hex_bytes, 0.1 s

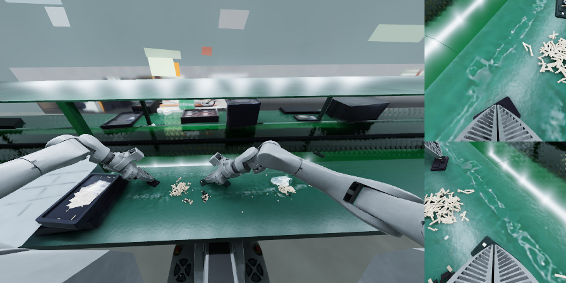R -39 563 466, -58 74 34, 50 0 87, 0. L -348 556 464, 40 88 27, 57 0 -82, 0. Base. Camera 588, 0 55 84, 100 1 0

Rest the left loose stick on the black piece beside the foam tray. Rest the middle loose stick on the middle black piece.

8028047FE800800800FFF7F281381F800800800FFF800800800
